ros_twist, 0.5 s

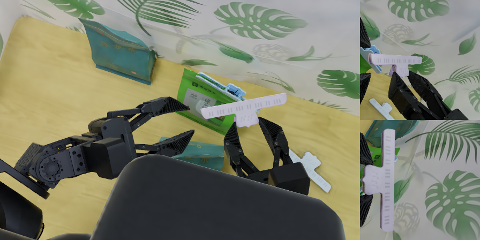R 295 -41 294, 76 45 -47, 50 -86 -1, 41. L 261 62 329, 58 -68 -44, -81 -47 -35, 36. Camera 110 25 1078, 19 6 -98, 31 -95 0

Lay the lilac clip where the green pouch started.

right_twist: {linear: {x: 0.000, y: -0.001, z: -0.001}, angular: {x: 0.00, y: 0.00, z: 0.00}}
right_gripper: {position: 0.000}
left_twist: {linear: {x: 0.036, y: -0.043, z: -0.023}, angular: {x: 0.09, y: -0.11, z: -0.01}}
left_gripper: {position: 0.036}
